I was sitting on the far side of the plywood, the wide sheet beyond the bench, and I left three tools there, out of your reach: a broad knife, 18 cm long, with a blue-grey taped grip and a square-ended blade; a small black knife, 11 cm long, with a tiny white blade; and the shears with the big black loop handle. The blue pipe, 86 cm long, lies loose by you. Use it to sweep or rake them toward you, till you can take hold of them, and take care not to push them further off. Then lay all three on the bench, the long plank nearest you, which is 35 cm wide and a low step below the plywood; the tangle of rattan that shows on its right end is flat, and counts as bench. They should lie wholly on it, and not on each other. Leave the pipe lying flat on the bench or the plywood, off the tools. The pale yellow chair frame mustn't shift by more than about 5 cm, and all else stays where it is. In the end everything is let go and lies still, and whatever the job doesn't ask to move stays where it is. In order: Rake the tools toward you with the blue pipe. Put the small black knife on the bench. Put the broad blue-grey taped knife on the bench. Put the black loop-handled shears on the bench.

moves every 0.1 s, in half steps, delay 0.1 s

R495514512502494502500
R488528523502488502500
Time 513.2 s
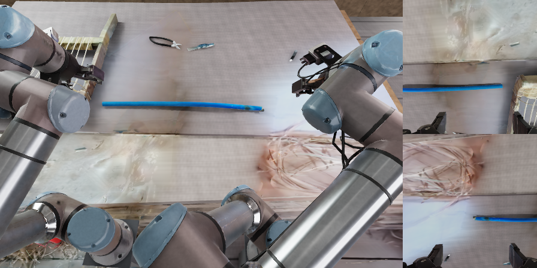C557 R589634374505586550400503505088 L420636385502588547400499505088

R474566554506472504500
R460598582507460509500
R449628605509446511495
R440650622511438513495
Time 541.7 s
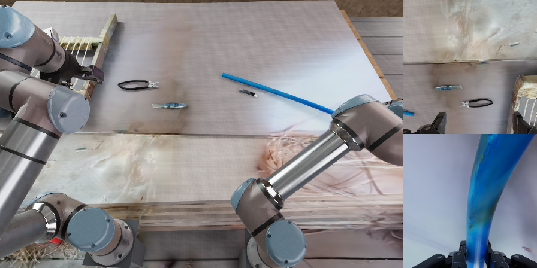C557 R687747441449578535453508412026 L420636385502588547400499505088

R450506583487504507490
R464512562490504505490
R477516539494502504490
R487516521
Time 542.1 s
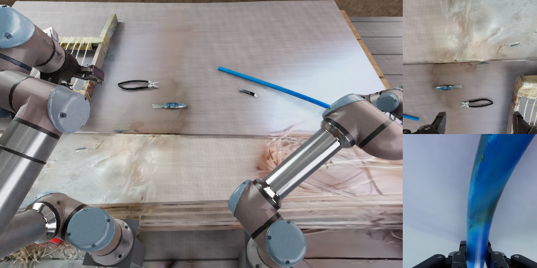C557 R681747452447578532451502413026 L420636385502588547400499505088

R493512512
R496508506
R498506502
hold
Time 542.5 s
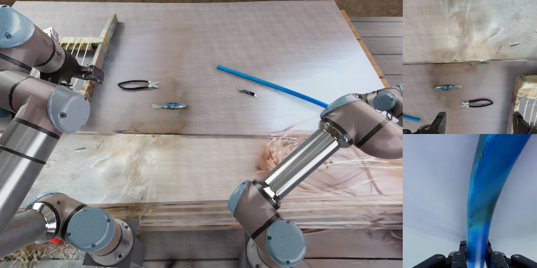C557 R680749454446579531451500413026 L420636385502588547400499505088

hold
R500500500500500500536
R500500500500500500536
R500500500500500500536
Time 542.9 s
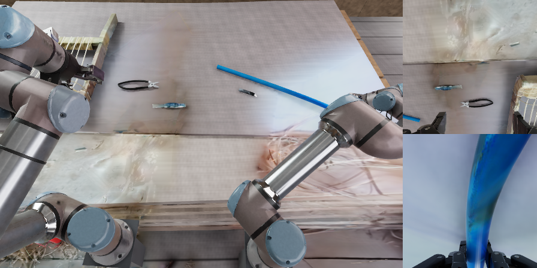C557 R680749454446578531451500413026 L420636385502588547400499505088

R500500500500500500536
R502500500500500500532
R502500500500500500516
hold
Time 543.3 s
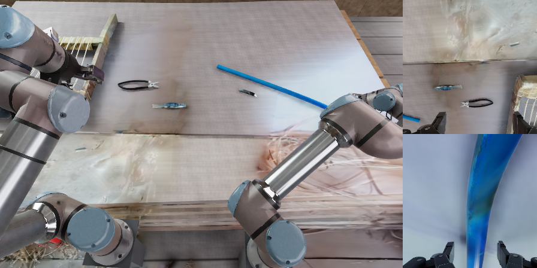C557 R680749454446578531451500413061 L420636385502588547400499505088

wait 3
R500484500
R500470500
R494434502
R490398503
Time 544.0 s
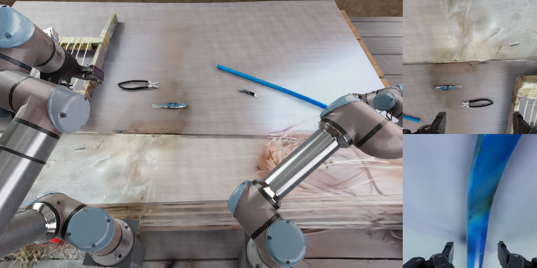C557 R680749454446578530451500413062 L420636385502588547400499505088

R453398517498500494500
R416410528495498488500
R367444541491496483500
R330472553489494477500
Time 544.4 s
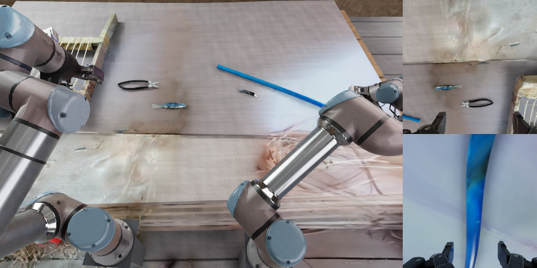C557 R675738456447580530451500413062 L420636385502588547400499505088

R306492559488494475495
R291504564488494473495
R283510566488494473493
R279514567488494471490
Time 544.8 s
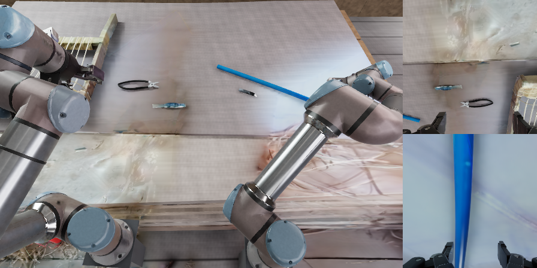C557 R653736463455586524453500412060 L420636385502588547400499505088

R279516567488494471495
R277516567488494471500
R279516567488492471500
R277516567486492471500
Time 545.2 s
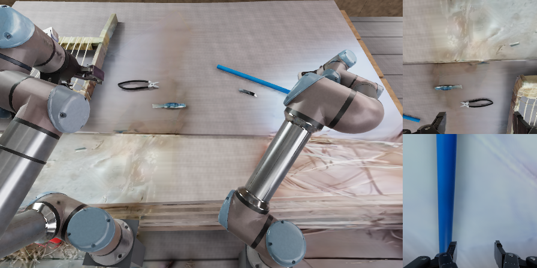C557 R627739471465592518456500410053 L420636385502588547400499505088

R277514567486492471500
R277516567486494471500
R283518568488494473495
R287518566488494473495
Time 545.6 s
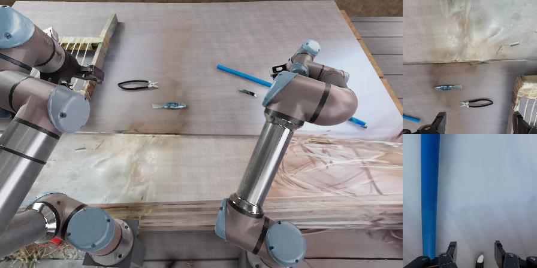C557 R600740479476596511459500409053 L420636385502588547400499505088

R322514556489494477494
R355512544491496481490
R402508528495498488500
R441504516496498494500
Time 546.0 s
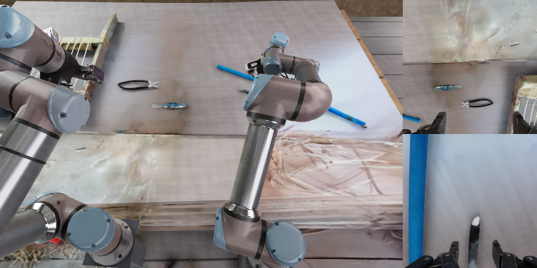C557 R578742486485599506461500408048 L420636385502588547400499505088

R467502508
R484502505
R492500501
R496500502
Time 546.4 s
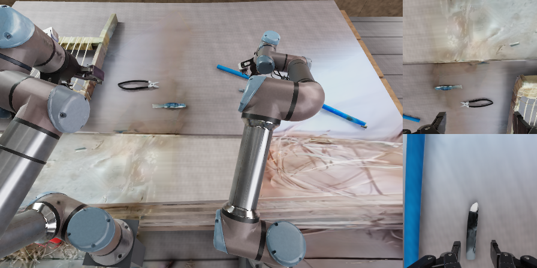C557 R573743488487599505461500408043 L420636385502588547400499505088

hold
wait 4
R502514502500506500500
R502528506500514500500
R504544506502514498500
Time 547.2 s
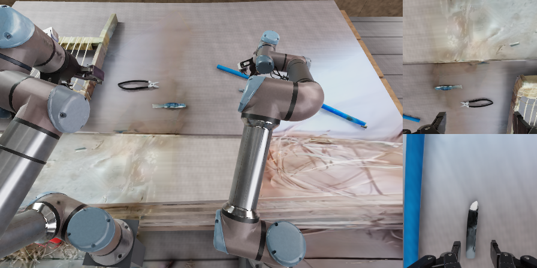C557 R572743488487599505461499408043 L420636385502588547400499505088

R502558506500514498500
R502564502500510500500
R500566500
R500558500
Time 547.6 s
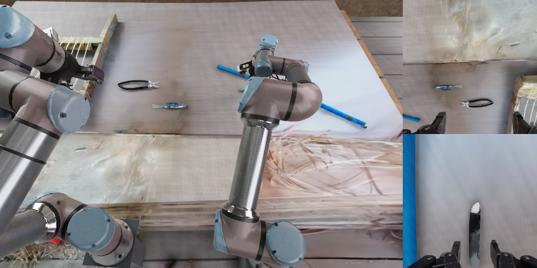C557 R573749489488599506456500410043 L420636385502588547400499505088

R500548498
R500532498
R500520498
R500512498
